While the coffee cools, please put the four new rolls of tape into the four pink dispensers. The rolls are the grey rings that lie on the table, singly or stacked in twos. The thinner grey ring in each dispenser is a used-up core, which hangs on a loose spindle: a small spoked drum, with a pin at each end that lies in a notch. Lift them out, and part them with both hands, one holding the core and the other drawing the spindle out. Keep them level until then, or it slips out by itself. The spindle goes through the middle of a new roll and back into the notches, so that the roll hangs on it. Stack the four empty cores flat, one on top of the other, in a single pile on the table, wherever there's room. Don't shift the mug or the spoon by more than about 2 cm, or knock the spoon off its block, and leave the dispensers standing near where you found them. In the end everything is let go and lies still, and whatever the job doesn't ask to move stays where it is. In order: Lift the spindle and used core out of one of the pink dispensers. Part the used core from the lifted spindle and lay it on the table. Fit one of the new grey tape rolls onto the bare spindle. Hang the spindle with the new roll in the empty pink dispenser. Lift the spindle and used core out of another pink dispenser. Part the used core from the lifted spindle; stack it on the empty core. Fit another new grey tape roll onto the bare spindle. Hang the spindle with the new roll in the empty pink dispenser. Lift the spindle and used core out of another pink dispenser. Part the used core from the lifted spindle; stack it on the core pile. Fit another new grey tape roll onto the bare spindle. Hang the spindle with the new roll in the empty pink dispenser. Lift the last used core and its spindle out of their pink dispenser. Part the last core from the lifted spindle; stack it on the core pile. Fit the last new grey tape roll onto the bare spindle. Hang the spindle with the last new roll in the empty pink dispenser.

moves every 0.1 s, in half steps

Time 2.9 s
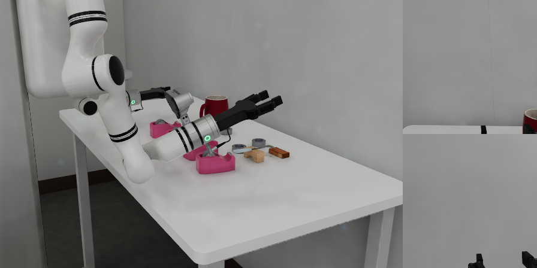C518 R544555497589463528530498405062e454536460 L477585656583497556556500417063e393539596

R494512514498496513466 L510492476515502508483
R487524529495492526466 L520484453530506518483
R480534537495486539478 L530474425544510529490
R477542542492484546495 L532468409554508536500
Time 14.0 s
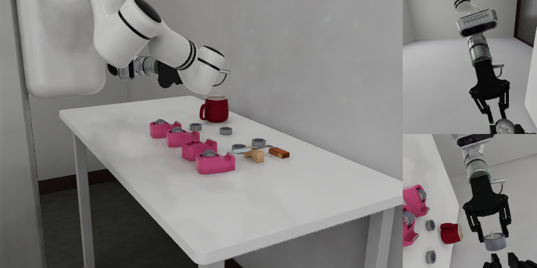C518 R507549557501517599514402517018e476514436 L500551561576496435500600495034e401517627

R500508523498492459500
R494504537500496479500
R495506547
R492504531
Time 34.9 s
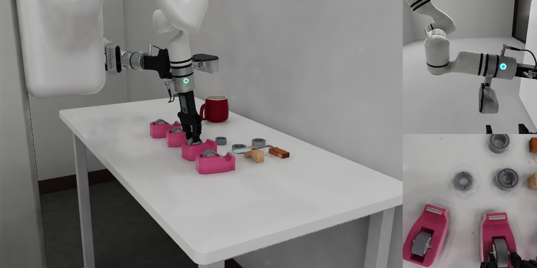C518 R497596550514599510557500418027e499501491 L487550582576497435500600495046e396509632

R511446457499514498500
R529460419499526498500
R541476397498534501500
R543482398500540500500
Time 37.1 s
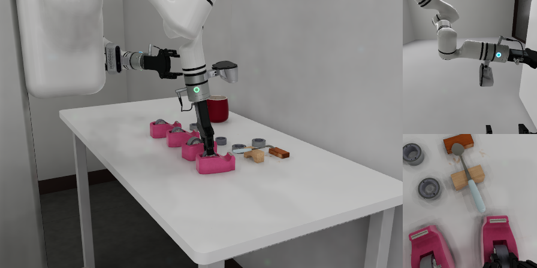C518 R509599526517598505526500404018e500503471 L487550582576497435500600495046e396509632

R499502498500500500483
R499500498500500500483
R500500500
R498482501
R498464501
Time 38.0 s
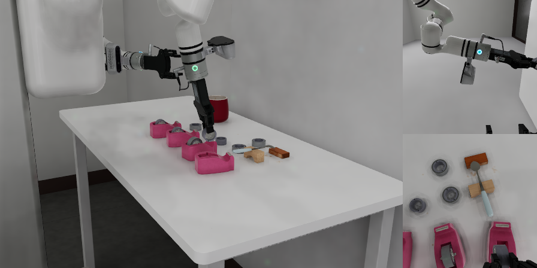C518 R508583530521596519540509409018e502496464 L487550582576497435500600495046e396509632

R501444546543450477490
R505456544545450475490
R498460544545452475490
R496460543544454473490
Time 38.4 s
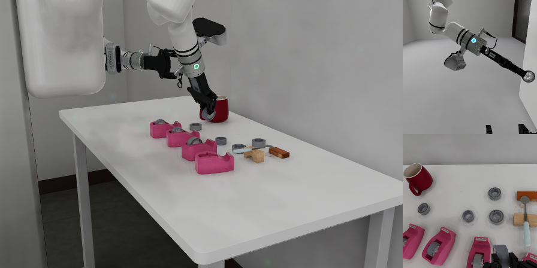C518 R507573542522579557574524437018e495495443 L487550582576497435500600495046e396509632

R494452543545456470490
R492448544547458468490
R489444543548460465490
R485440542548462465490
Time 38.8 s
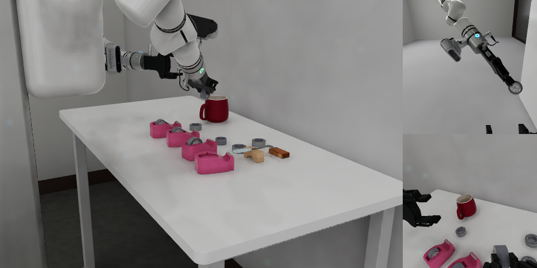C518 R505561551516548586594518473018e486497433 L487550582576497435500600495046e396509632

R483440542547466468490 L516502468
R483442542545468468490 L531504435
R486456531533474476490 L535500425
R490466524524482483490 L532498437
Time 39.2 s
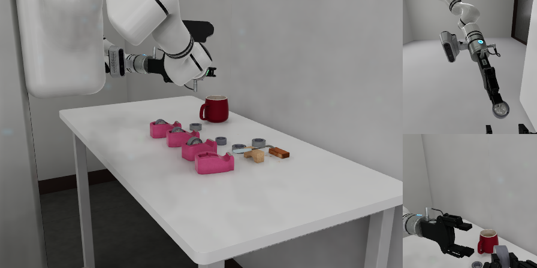C518 R502551558503521598600503496018e483504435 L492552571576498435500600496046e397511631

R496482514512490490490 L519498465
R498494507 L507496488
R501498502 L504498501
L502498501
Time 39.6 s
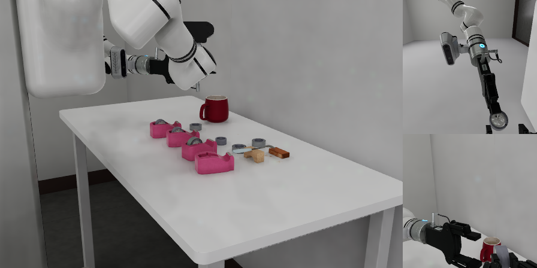C518 R502549559501517598600501499018e484505436 L493552568576497435499600495046e398513630

L502496501
L502498501
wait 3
L520496484
L538494466
L537492462
L527496469
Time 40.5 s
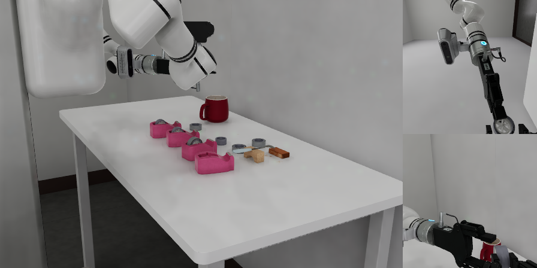C518 R502549560501518598600500499018e484505437 L499551563576497435500600496046e402514628

L516500483
L508500491
L503500497500500500460
L502500499500500500460
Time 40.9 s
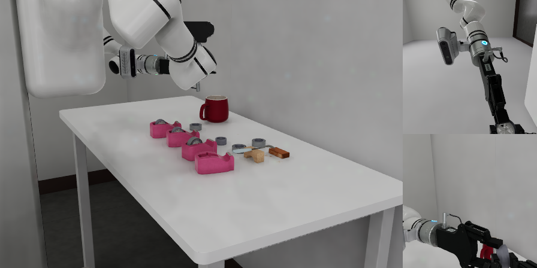C518 R502549560501518598600500499018e484505437 L501550561576497435500600495034e403515628

L499500498498500501467
L499500498498500501467
L500500500500500500467
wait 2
R498498501500500500514
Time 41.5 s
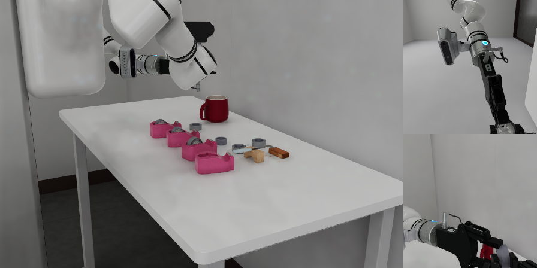C518 R502549559501518598600500499018e484505436 L501550561576497435500600495034e404515627

R498498501500500500511
R503498489500496479508
R507498473500494456500
R513500480499488425490
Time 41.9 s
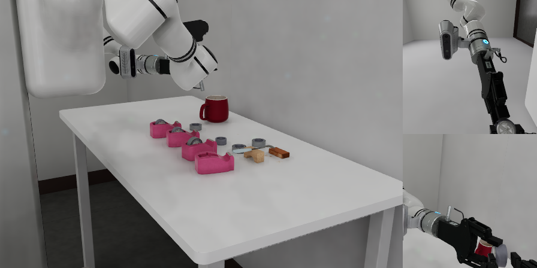C518 R502549557501517598597475504026e482506435 L501550561576497435500600495034e404515627

R516504491498484401490
R516502499500482392493
R514504498500482394500
R515504500499482396500e469542509
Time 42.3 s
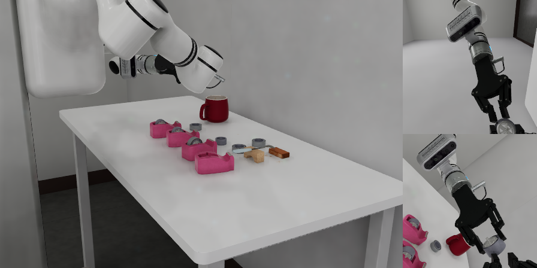C518 R506549556501517598547413515018e478510435 L501550561576497435500600495034e404515627

R513504500498482399500e468542511
R505506511500488427500
R500508523500492458500
R494506537501496481500
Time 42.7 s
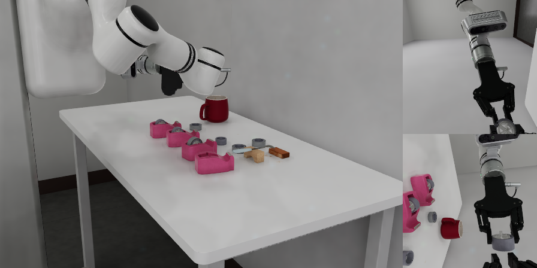C518 R507551559501518598501402518018e475517438 L501550561576497435500600495034e404515627

R493504548
R492502531
R495498512
hold
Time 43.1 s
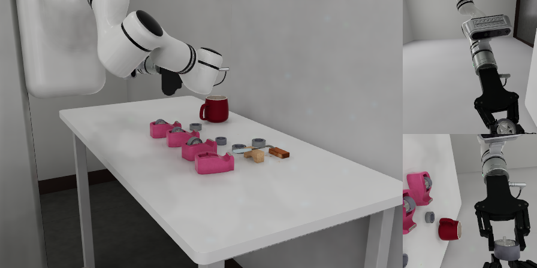C518 R506551564501518598500402518018e476518441 L501550561576497435500600495034e404515627

hold
R499496502
R497494503
R496496501500500500482
R498498501500500500483
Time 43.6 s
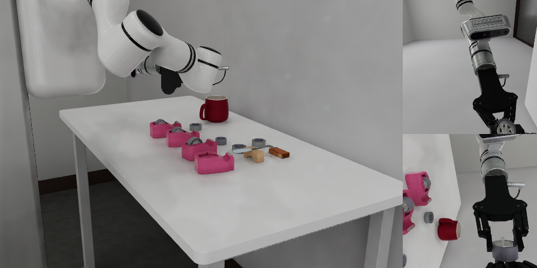C518 R506550564501517598501402517006e476518441 L501550561576497435500600495034e404515627

R498498501500500500493
hold
R512498499
R527498499
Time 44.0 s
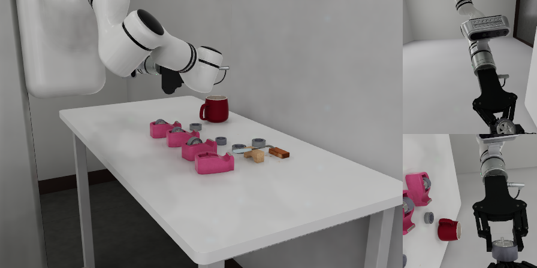C518 R507550564501518598501402518003e477518442 L501550561576497435500600495034e404515627

R546496499
R556498500
R536498502
R511496503
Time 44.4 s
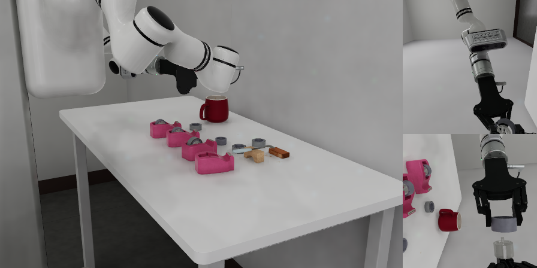C518 R515551564502518598500402518003e481517445 L501550561576497435500600495034e404515627

R499496502
hold
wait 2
L496526514491496519490
L491552528483492540490
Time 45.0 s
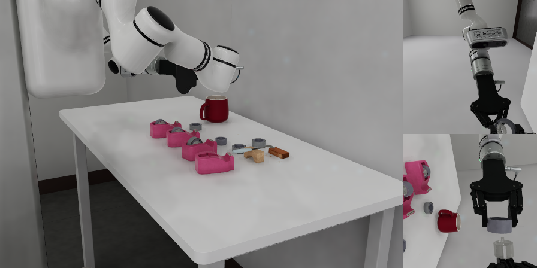C518 R515550564501518598501402518003e481517445 L501553563577501437490599490034e404514628

L505574538477488557490
L523580543473486566490
L527572536474480568490
L523560529477476565490
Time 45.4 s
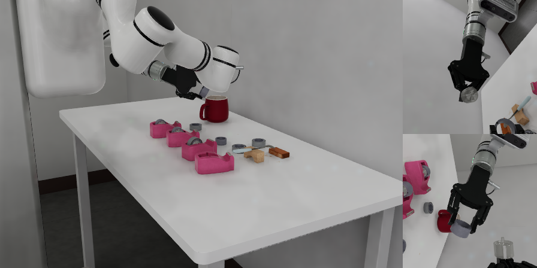C518 R515550564501518598501402518003e481517445 L505569571579527444449579466034e406508631

L512552521477472565490
L510546520482470566490
L506542515481466564490
L504542515480464562490
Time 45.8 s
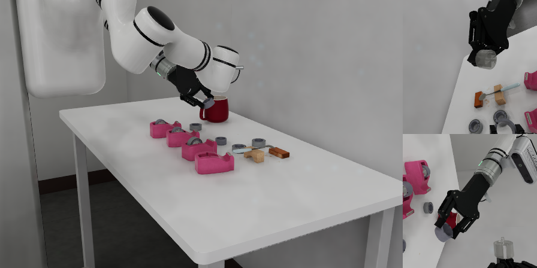C518 R515550564501518598501402518003e481517445 L507578576572555457432542441034e409504633

L496552516477458559490e491548478
L497558520478452554490
L491570519477444544490
L490574524483444534490
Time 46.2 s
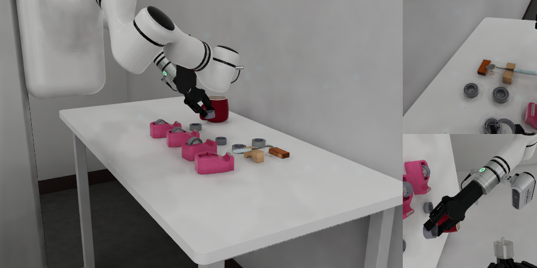C518 R515550564501518598501402518003e481517445 L508589582563572472452509413034e408515626

L494558516488456522490
L496542509492468515490
L498520501496486507490
L496508495
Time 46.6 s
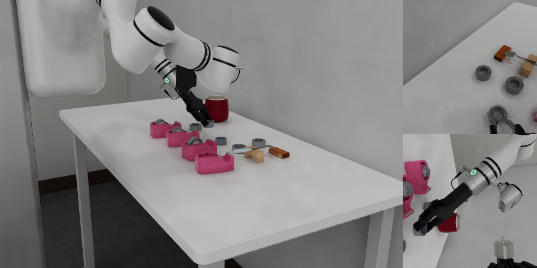C518 R515550564501518598501402518003e481517445 L508596584561577480469500405034e407522620

L499504496
L499502498
hold
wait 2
L524512491500500500508
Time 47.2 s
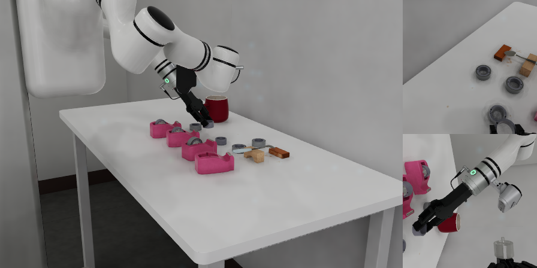C518 R515550564501518598501402518003e481517445 L508596584561577480469500405034e409523619

L549522482
L552526477
L543524477
L521520488
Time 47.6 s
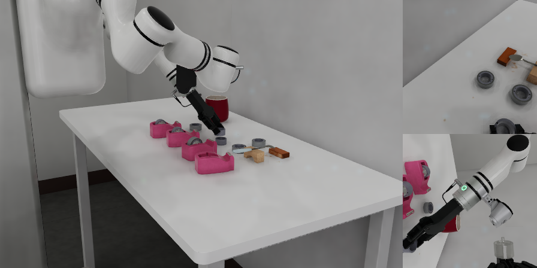C518 R515550564501518598501402518003e481517445 L517602581561577480469501405034e417523614

L508514493
L501510498
L500508500
L500504500499500498514
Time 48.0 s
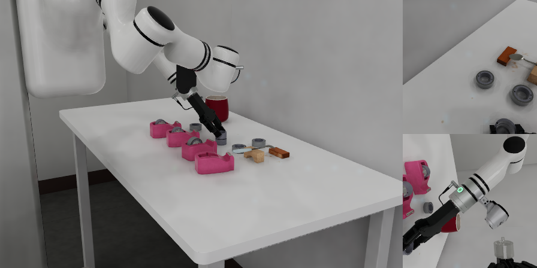C518 R515550564501518598501402518003e481517445 L518603581561577480469500405036e418524613

L500502500500500500512
L498502501498500501508
hold
hold
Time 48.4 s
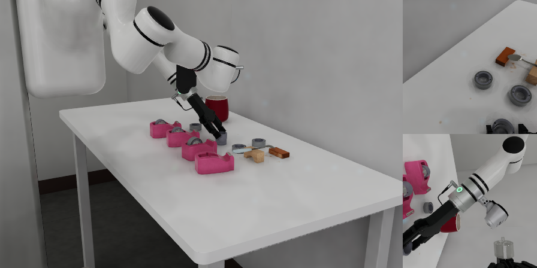C518 R515550564501518598501402518003e481517445 L518604580561576479468499405045e417524613

L501500504
hold
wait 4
L485474504
L470450511
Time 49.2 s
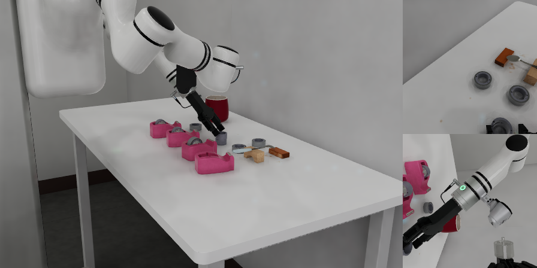C518 R515550564501518598501402518003e481517445 L516600580561576479468499405045e414523615

L447448540499502488500
L430460566496504480500
L420480582494502479507
L427482579491502478507
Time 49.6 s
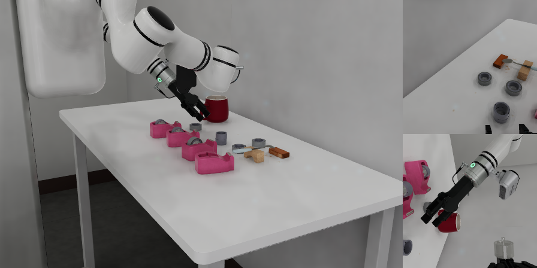C518 R515550564501518598501402518003e481517445 L503592589570566472463500407049e398517626

L439486576492498479505
L452484587495492483500
L465484589500484487500
L470490584500476494500
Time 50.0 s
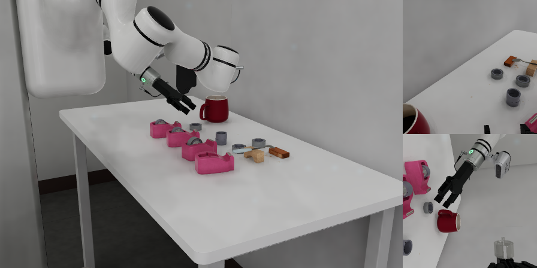C518 R515550564501518598501402518003e481517445 L493590606579557476470501404052e393504635

L469512553496472507500
L479518529499478511500
L491516490489482512500
L482526497494482514500e435602406
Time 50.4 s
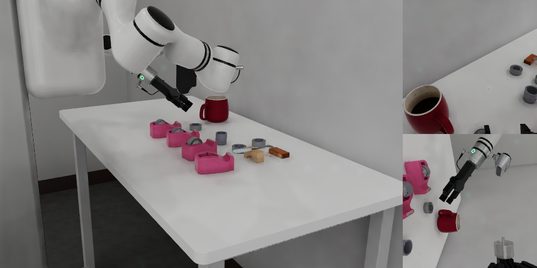C518 R515550564501518598501402518003e481517445 L492591613578561487485499401052e379517625

L482532509501478516500e469586409
L490536515500466523500
L503532516500458527500
L504526505498466523500
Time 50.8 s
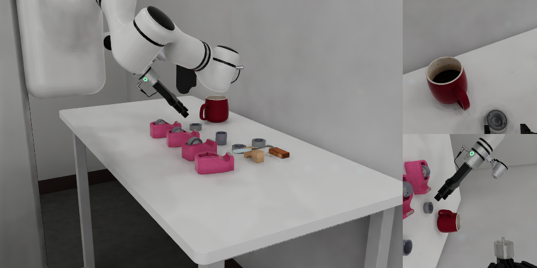C518 R515550564501518598501402518003e481517445 L489597619567574507511499401052e379532607

L508516500500476515500
L508506498500490506500
L505500494
hold
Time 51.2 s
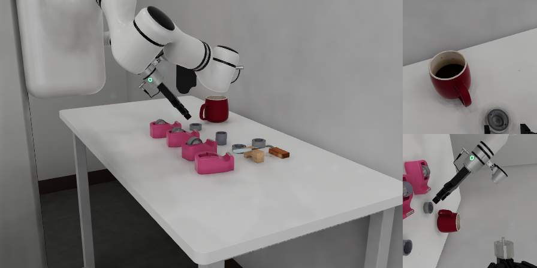C518 R515550564501518598501402518003e481517445 L491599618563577511518500402052e385536602

hold
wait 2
L512518505
L526534509
L529536506
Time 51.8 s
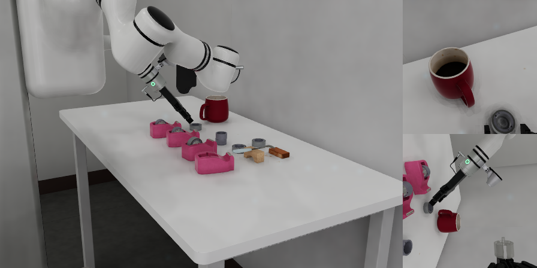C518 R515550564501518598501402518003e481517445 L493603620563577512518500402052e387536602

L530528502
L525524499
L520518498
L513510496e510494514
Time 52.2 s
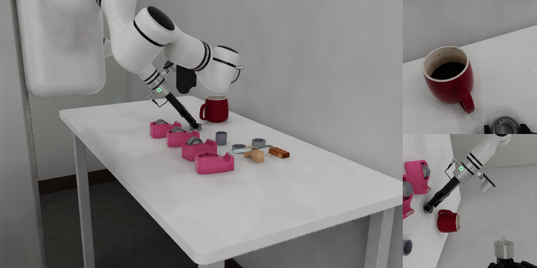C518 R515550564501518598501402518003e481517445 L497608620563577511518500402052e392536603

L508504498e504494515
L503502503502500499460
L501500502502500499460
L500500500500500500460
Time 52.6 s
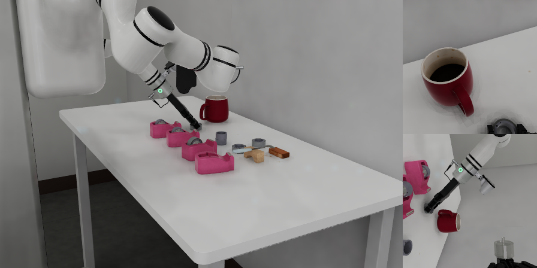C518 R515550564501518598501402518003e481517445 L498608621563576512518500402041e393535604

L499502498500500500460
L499502498500500500460
hold
L499472498
L499442496500504500490
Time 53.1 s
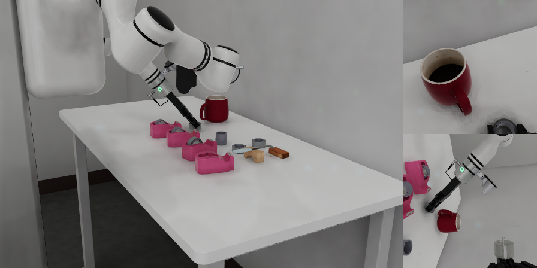C518 R515550564501518598501402518003e481517445 L498605620563577511517500402041e392534606

L503418482507530496490
L501414468513554494490
L503418462517564493490
L503424462518566491490
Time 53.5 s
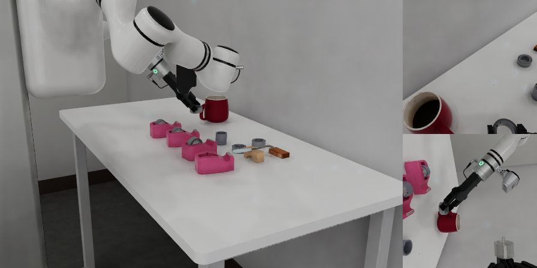C518 R515550564501518598501402518003e481517445 L498589611567574491478509403041e389525620

L503432451522564483490
L503436445526560476490e493432556
L501444433528556469490e485454534
L503446432530552460490
